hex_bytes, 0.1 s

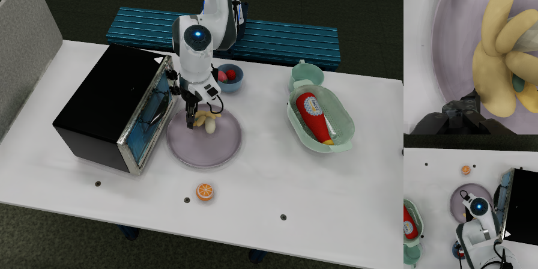R -40 882 640, -5 100 7, -8 7 -99, 58. Camera 918, 0 84 55, 100 1 0

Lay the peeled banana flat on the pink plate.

8087E480C800800800C7A
